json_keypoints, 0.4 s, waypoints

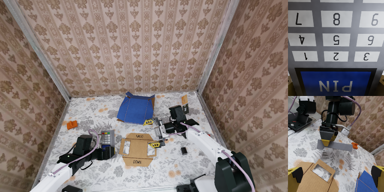R 238 -73 245, -9 97 -24, 83 21 52, 94. L 222 167 100, 41 -52 -75, -23 -85 47, 82. Camera -89 -35 896, 67 -4 -74, -7 -100 -1
{"right": {"points": [249.0, -188.6, 274.1, 190.7, -84.4, 215.8, 284.9, -60.7, 275.1]}, "left": {"points": [172.2, 230.0, 189.2, 209.7, 123.6, 123.8, 233.4, 210.5, 75.8]}}

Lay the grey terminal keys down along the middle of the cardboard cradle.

{"right": {"points": [250.7, -185.9, 274.9, 188.4, -82.5, 219.5, 284.3, -57.4, 275.4]}, "left": {"points": [181.2, 203.1, 208.8, 221.2, 98.9, 155.2, 258.3, 142.5, 133.1]}}
